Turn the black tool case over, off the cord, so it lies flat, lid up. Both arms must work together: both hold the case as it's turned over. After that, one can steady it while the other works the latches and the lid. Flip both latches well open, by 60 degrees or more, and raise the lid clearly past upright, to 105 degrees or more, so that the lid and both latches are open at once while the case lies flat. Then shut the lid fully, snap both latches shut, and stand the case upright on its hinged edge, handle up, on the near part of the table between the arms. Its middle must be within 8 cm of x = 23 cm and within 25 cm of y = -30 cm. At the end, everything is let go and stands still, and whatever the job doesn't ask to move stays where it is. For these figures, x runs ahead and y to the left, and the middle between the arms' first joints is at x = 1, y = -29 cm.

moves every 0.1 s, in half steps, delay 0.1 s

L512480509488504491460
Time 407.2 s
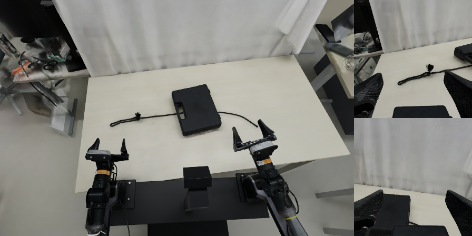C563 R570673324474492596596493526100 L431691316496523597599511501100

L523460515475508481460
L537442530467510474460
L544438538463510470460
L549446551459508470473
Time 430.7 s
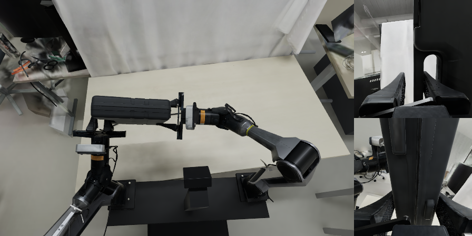C563 R484648323400497504505463593059 L439637321506446584598517504028

R506424540501498514490 L512522509493500510500
R508422544499498514490 L511522511493500510500
R510422549499496512490 L511524511493498512500
R510426545499492510490 L513524513491500512500
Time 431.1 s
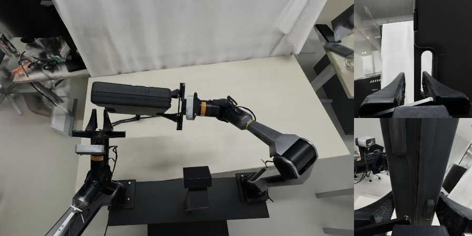C563 R485643331400496507508462592059 L439636321505445583599516505028

R508434532500490508490 L513526513491500514500
R519468529510496503490 L513528515491500514500
R529500530522500497490 L515528515489500513500
R523504517522500497490 L519530515489502513500
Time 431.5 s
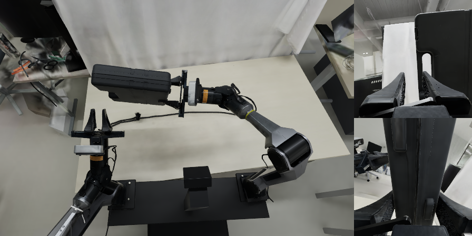C563 R487639341400497508509460591058 L438635321504444583599515506028

R526520509528502495490 L507540524481492521500
R528534501530502494490 L494550532474482529500
R524530495528500495490 L492550532472480529500
R528532493530500494490 L488552531470480531500
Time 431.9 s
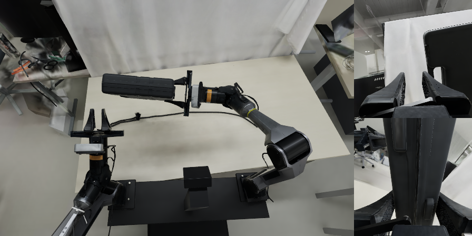C563 R491646345401503511508449586058 L436637322502447585598518508028

R532534492532500494490 L482554531468476530500
R529524489530500496490 L482552529471480527500
R531528488532498494490 L481554527468480528500
R533530484534498492490 L473556525467476528500
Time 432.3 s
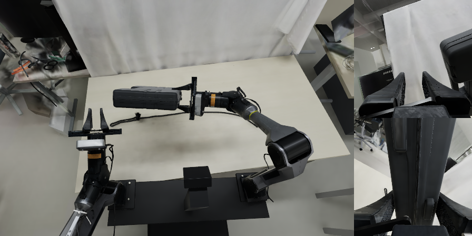C563 R497659347402512516504434575058 L432641325496457590594530519028

R529520483530498496490 L477552523469480526500
R529524479532496494490 L479556521467482526500
R533530480534496492490 L475560521463480528500
R529522479530494494490 L479558519465484526500
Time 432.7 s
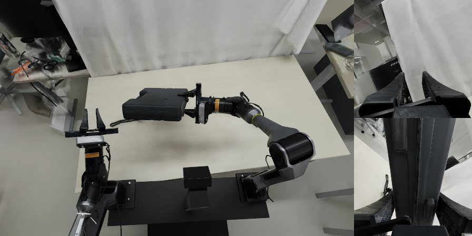C563 R503668346404518519498422563058 L427645326488467594589539525028

R529528475530494494490 L481560519463486526500
R532532472532492492490 L481564519459486528500
R528522471530492496490 L485560517461488524500
R528524467530490494490 L489564517459492526500
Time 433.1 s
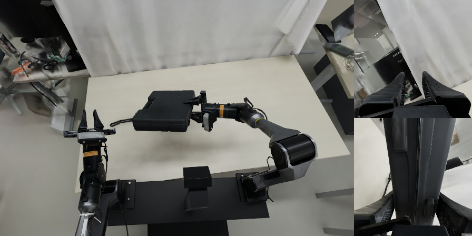C563 R510679345406525522488414549058 L423650328482479596582550526028

R530528463532490492490 L491568518455494526500
R524520463530490496490 L495564516459496524500
R524526459530488494490 L497566514457498526500
R526530455532486492490 L499570514453500528500
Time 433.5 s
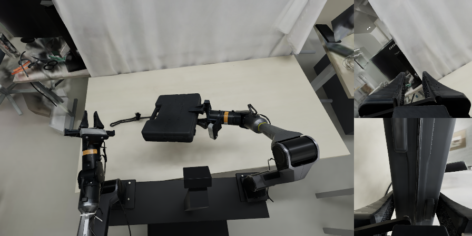C563 R516688341408531524478409535058 L422655329480493598577560520028

R522520459528486495490 L499566512457502524500
R522524453528484493490 L499570510455502524500
R523526445530484494490 L498574508451502525500
R519518449526484497490 L496570506455502524500
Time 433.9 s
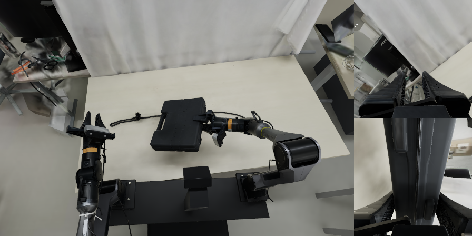C563 R523697336411537525467408519058 L422660330482506598572569509028

R513528451524484499490 L496558506465502520500
R506532456522484501490 L494548506475500515500
R500524462516486505490 L494540506481500511500
R495522474508490508490 L494538506482500509500
